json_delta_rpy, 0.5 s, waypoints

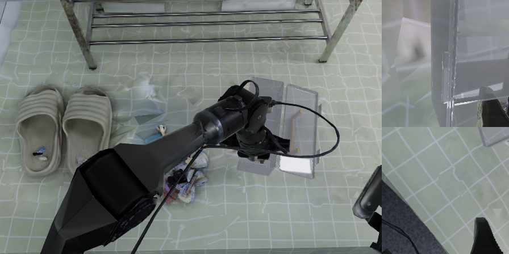R 153 -272 161, 39 12 -91, 78 -57 26, 31. L 294 -103 52, -2 -28 -96, -21 -94 28, 17. Camera 9 49 761, 45 0 -89, -1 -100 0

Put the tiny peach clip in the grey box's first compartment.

{"right": {"position": {"x": 0.0, "y": 0.0, "z": -0.1}}, "left": {"position": {"x": -1.7, "y": -3.7, "z": -6.7}, "rotation": {"roll": -0.6, "pitch": -0.2, "yaw": -0.1}, "grip": 0.12}}
